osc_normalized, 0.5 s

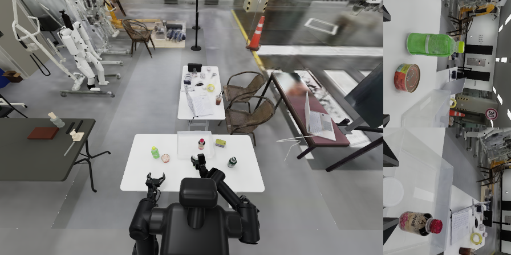R 498 -16 175, 88 23 -42, 25 -97 0, 67. L 398 304 76, 100 -3 -9, -3 -100 9, 107. Camera -85 22 1290, 62 1 -78, 3 -100 1

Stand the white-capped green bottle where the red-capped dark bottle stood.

[0.001, 0.000, 0.002, 0.000, 0.000, 0.000, 0.74, 0.000, 0.000, 0.000, 0.000, 0.000, 0.000, -1.00]
